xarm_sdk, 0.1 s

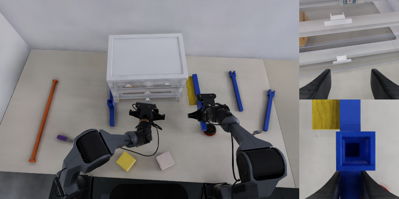R 335 -241 65, 30 3 -95, 10 -99 0, 22. L 368 15 68, 84 -7 -54, -9 -100 0, 47. Camera 10 -6 937, 41 2 -91, 5 -100 0
right.set_servo_cartesian([334.7, -241.0, 64.7, 179.9, -17.5, 5.9])
right.set_gripper_position(191)
left.set_servo_cartesian([368.0, 14.8, 67.9, 180.0, -57.2, -5.0])
left.set_gripper_position(405)

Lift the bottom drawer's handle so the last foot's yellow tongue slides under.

right.set_servo_cartesian([368.1, -225.8, 54.6, 180.1, -20.0, 5.4])
right.set_gripper_position(0)
left.set_servo_cartesian([364.8, 19.9, 65.5, 180.2, -59.4, -0.8])
left.set_gripper_position(417)
